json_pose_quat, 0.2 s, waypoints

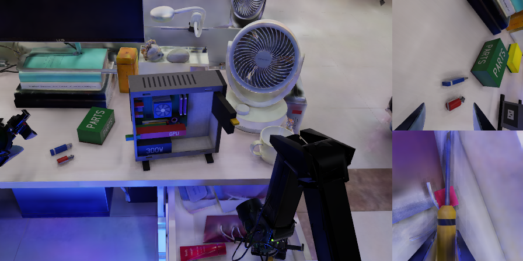R 318 -240 -151, 42 -31 -85, -21 -95 24, 18. L 390 409 85, 73 -20 -65, 42 -62 66, 48. Camera -246 -40 699, 77 4 -64, 9 -99 5
{"right": {"position": [0.318, -0.240, -0.151], "rotation": [0.144, 0.959, -0.073, 0.233], "gripper": 0.018}, "left": {"position": [0.390, 0.409, 0.085], "rotation": [0.257, 0.838, 0.350, 0.331], "gripper": 0.048}}

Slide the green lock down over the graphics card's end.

{"right": {"position": [0.311, -0.238, -0.155], "rotation": [0.139, 0.964, -0.066, 0.218], "gripper": 0.000}, "left": {"position": [0.400, 0.500, 0.094], "rotation": [0.162, 0.907, 0.247, 0.302], "gripper": 0.066}}
